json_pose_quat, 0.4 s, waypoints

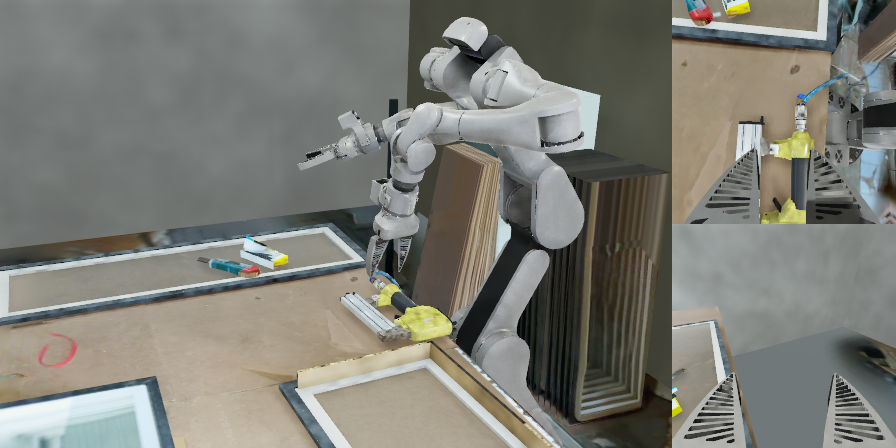R 286 -481 208, 81 -45 -38, -48 -87 0, 119. L 306 165 111, 3 -30 -95, -99 -13 1, 66. Camera 998 1674 828, -33 -88 -34, -94 35 0
{"right": {"position": [0.286, -0.481, 0.208], "rotation": [0.139, 0.804, -0.208, 0.540], "gripper": 0.119}, "left": {"position": [0.306, 0.165, 0.111], "rotation": [0.103, 0.743, -0.652, 0.114], "gripper": 0.066}}

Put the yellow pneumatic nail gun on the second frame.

{"right": {"position": [0.286, -0.480, 0.208], "rotation": [0.139, 0.804, -0.207, 0.539]}, "left": {"position": [0.270, 0.221, 0.087], "rotation": [0.056, 0.745, -0.663, 0.037]}}
